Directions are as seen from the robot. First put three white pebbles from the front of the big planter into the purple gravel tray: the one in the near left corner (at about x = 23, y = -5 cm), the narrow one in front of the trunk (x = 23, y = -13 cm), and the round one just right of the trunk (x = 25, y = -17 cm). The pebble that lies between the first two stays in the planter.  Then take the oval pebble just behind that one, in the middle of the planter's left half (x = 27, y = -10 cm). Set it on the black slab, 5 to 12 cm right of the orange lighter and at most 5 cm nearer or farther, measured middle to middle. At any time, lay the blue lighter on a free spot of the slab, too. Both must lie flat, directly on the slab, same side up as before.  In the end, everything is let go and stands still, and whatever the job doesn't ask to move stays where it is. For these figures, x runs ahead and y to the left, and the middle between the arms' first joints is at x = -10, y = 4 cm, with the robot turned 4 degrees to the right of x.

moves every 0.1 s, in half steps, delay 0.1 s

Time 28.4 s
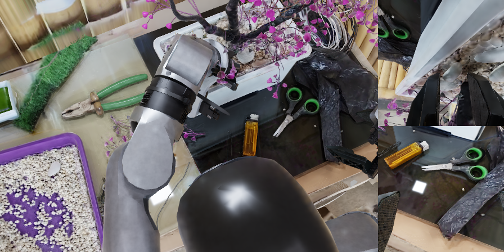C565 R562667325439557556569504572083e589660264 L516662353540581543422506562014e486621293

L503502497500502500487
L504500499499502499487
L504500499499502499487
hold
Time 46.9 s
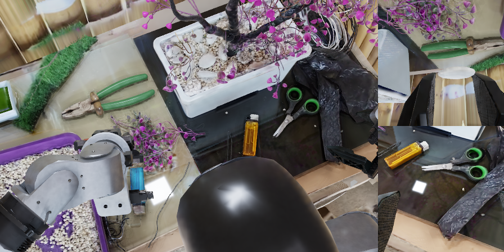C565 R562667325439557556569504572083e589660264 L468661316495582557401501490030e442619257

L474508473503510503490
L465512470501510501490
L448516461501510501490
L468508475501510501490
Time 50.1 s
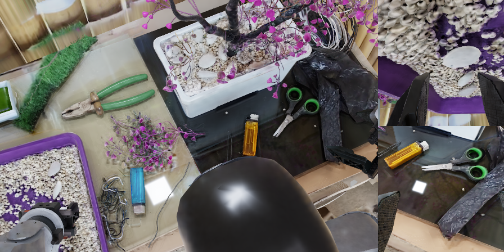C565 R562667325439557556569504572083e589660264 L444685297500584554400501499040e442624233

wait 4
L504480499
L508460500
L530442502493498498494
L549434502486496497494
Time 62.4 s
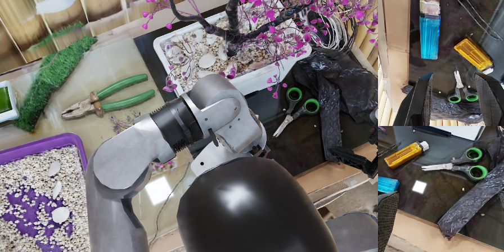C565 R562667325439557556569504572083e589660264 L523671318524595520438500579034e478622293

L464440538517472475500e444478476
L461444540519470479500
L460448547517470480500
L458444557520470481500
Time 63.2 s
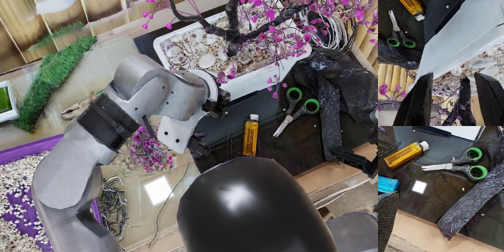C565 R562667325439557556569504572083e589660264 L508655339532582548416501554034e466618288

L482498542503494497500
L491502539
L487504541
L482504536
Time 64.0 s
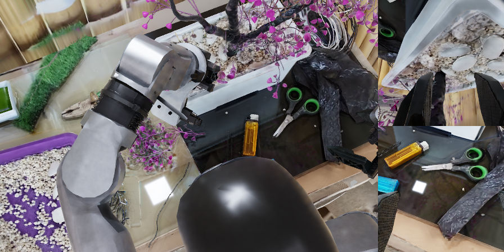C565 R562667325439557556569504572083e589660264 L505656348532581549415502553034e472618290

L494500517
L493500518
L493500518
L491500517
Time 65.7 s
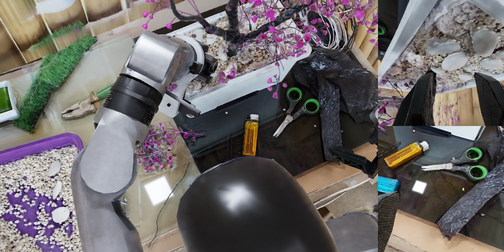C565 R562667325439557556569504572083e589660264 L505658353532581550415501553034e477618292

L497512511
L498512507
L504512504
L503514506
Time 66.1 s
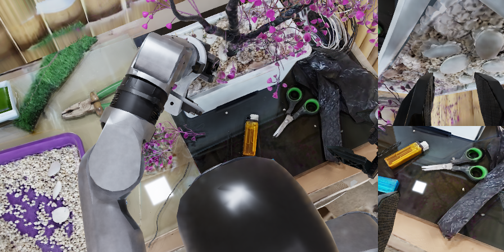C565 R562667325439557556569504572083e589660264 L506660355532580551415501552034e478620292

L499512504
L499512504
L501516504
L501516504
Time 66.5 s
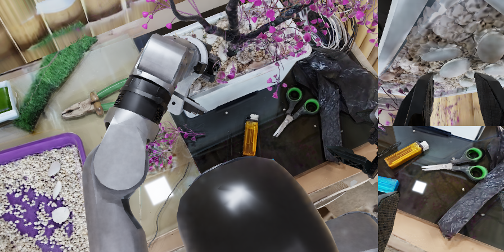C565 R562667325439557556569504572083e589660264 L506661356532580551415500552034e479621293

L497512503
L496506501
L499506499
L497504500
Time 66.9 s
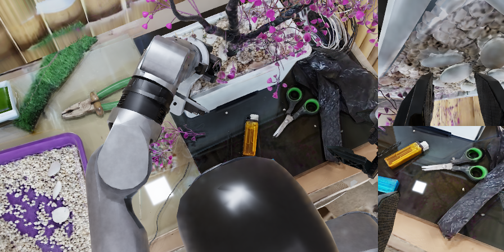C565 R562667325439557556569504572083e589660264 L506662356532580551415501552034e480622293

L499504499
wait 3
L499502499497500500478
L499502499497500500478
L499502499499500501487
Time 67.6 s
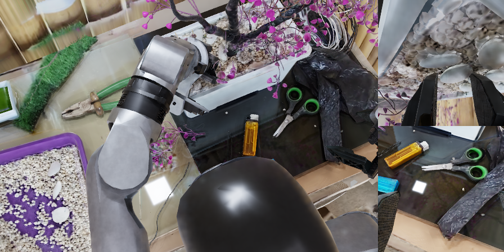C565 R562667325439557556569504572083e589660264 L506662356532580551414501552026e480622293

L499502499499500501488
L501502499500500500488
hold
L503502497
hold
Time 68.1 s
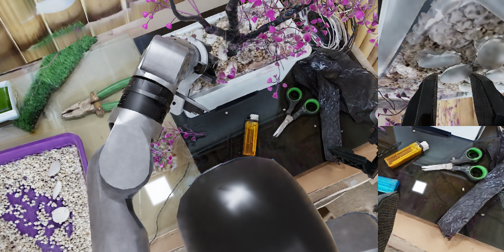C565 R562667325439557556569504572083e589660264 L506662356532580551415501552026e480622293

hold
hold
hold
L499490496
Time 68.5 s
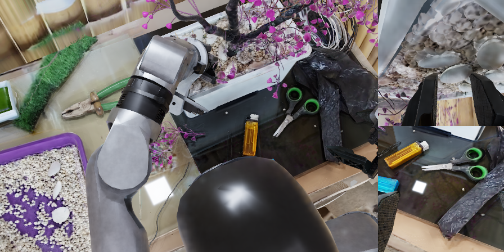C565 R562667325439557556569504572083e589660264 L506662356532580551414501552026e480622293

L496478490
L500466472
L511454456503504500490
L536460440501510499490
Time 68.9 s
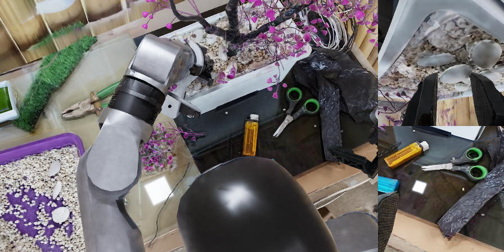C565 R562667325439557556569504572083e589660264 L503659352530581550413501550026e476620292

L559474432501514499490
L565482435503514497490
L563482433501514496490
L563480433501512496490
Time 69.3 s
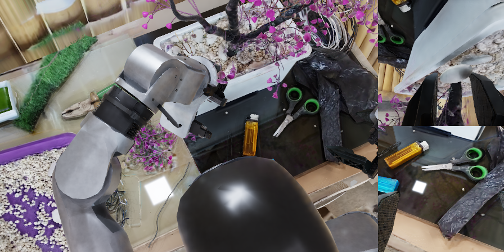C565 R562667325439557556569504572083e589660264 L510658342531582548416500555026e470620290

L563480430501512496490
L545482454503508494490
L547488457502508493490
L557492456500508494490
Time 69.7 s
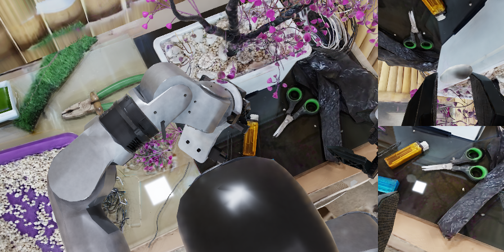C565 R562667325439557556569504572083e589660264 L518657332534582546420499560026e469620290

L567496446500512494490
L570514466500516497490
L568530490500520497490
L565538507501520499490
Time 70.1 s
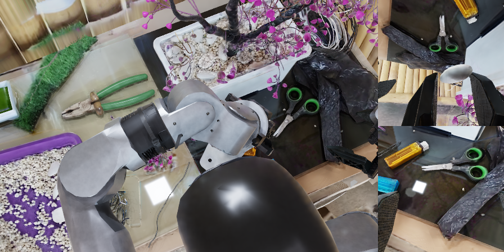C565 R562667325439557556569504572083e589660264 L529659324538583541426501567026e473621291

L552542528501516499490
L550544538501516499490
L546548545503516500490
L545548546504516501490
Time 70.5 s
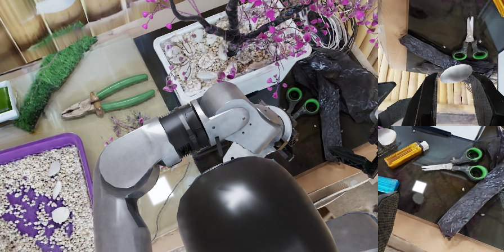C565 R562667325439557556569504572083e589660264 L540669325543584533436502577026e483626294

L543550547504516501490
L535536544506512500490
L523532541506508500490
L518530536504506499490
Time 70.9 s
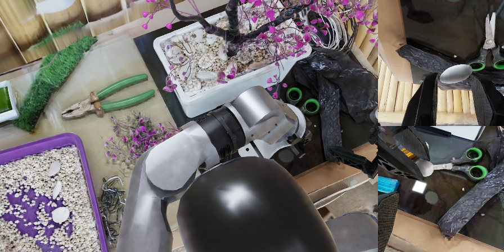C565 R562667325439557556569504572083e589660264 L548679330546585527445503583026e494629294

L514524529506504500490
L507518527507500499490
L504518521
L505520517
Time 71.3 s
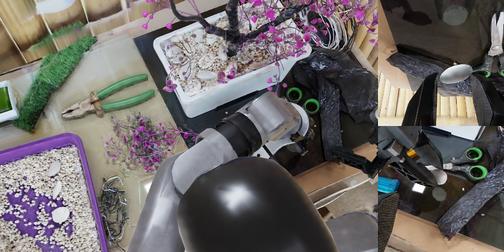C565 R562667325439557556569504572083e589660264 L551684332547585526447503585026e500632292

L504516516
L501510516
L500508514
L501508513
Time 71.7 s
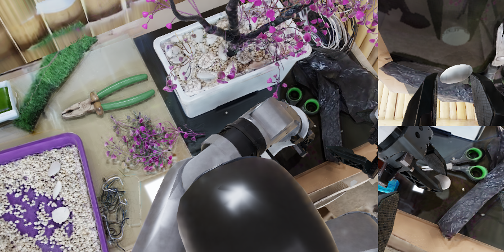C565 R562667325439557556569504572083e589660264 L552688333547584527447503585026e503635291

L503508511
L501508513
L498506513
L497502511
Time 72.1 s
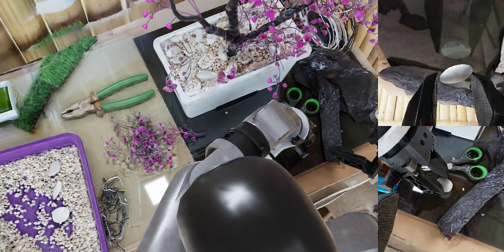C565 R562667325439557556569504572083e589660264 L553690334547584526447503585026e505636290

L498498510
L500496508
L498496510
L497496508
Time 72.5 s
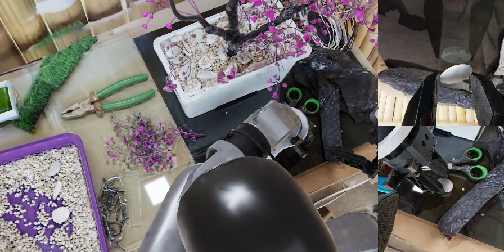C565 R562667325439557556569504572083e589660264 L553690334547584527447503585026e505637290

L500496506
L500498503501502501514
L501498501501502501509
L499498501500500500505
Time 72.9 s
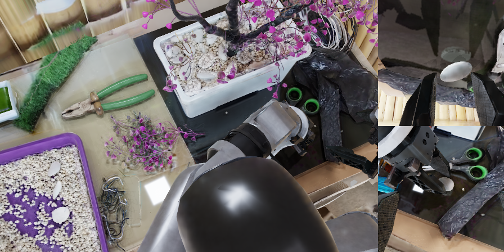C565 R562667325439557556569504572083e589660264 L553690335547584528447502585032e505637290

L497500503
hold
L503502497
hold
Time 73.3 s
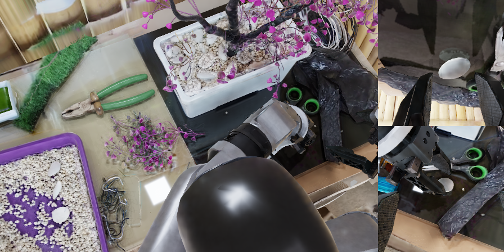C565 R562667325439557556569504572083e589660264 L553690335547584528447502585035e505636290

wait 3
L497488497
L493476496
L485456484500502500515
L481444471499502499515
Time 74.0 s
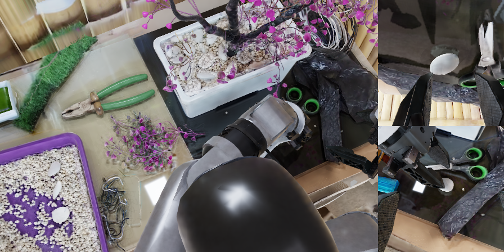C565 R562667325439557556569504572083e589660264 L550687336546584529446500584038e502634291

L467432457497504497509
L458428443494506497500
L449422438496508496500
L449418436497510497500
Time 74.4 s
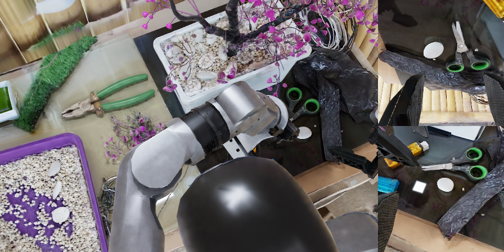C565 R562667325439557556569504572083e589660264 L539676333544584530444500583049e487627294

L453420440499510496500
L460424444499508496500
L470438454499508496500
L478448463499506496500
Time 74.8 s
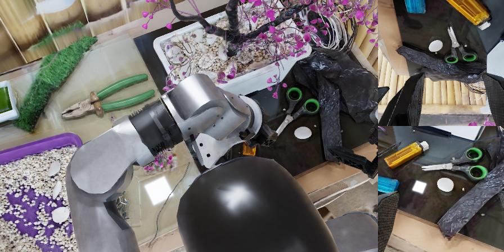C565 R562667325439557556569504572083e589660264 L528664325545585529445500584049e473621292

L492466474499506496500
L504478485500506497500
L510486490
L509486494
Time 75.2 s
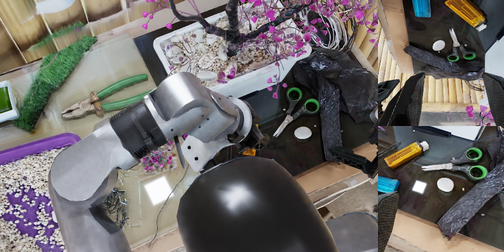C565 R562667325439557556569504572083e589660264 L524660322545585528446501584049e470618290

L510486496
L510486496
L506490497
L506494497
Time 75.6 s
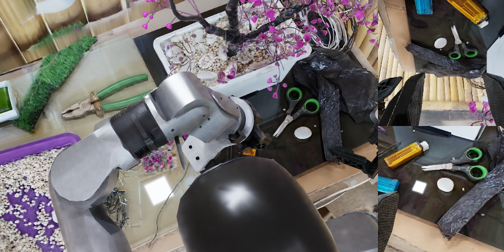C565 R562667325439557556569504572083e589660264 L525659322546584528447501585049e470618290

L503496497
hold
hold
hold
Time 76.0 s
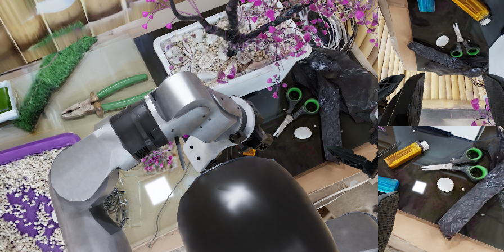C565 R562667325439557556569504572083e589660264 L526659322546584528448501585049e470618290

hold
hold
hold
hold
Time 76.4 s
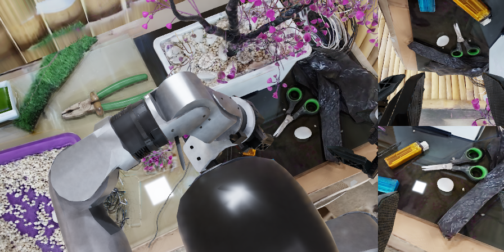C565 R562667325439557556569504572083e589660264 L526659321547584527448501585049e470618290

hold
hold
hold
hold
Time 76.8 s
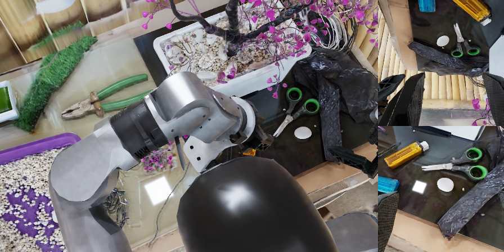C565 R562667325439557556569504572083e589660264 L526659321547584527448501585049e470618290

hold
hold
hold
hold
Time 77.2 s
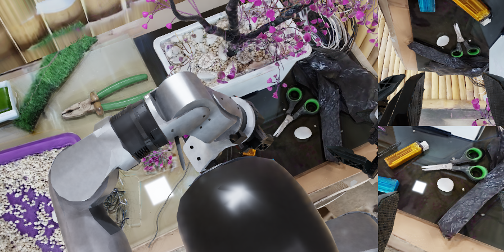C565 R562667325439557556569504572083e589660264 L526659321547584527448501585049e470618289

done
